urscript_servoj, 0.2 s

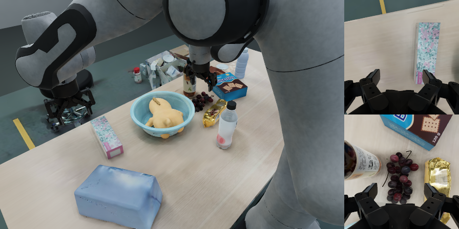R joints 16 24 12 -115 -24 133 77, 541 -13 109, 6 -22 -97, -97 -22 -1, 85. L joints 27 29 -4 -98 2 127 -15, 613 522 162, 0 -1 -100, -12 -99 1, 79. Camera -19 624 639, 59 -49 -64, -64 -77 0
servoj([0.2857, 0.4208, 0.2025, -2.0074, -0.4268, 2.3228, 1.3415]) # right
rq_move(1) # right
servoj([0.4766, 0.5080, -0.0654, -1.7057, 0.0348, 2.2083, -0.2670]) # left
rq_move(18) # left

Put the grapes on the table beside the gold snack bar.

halt
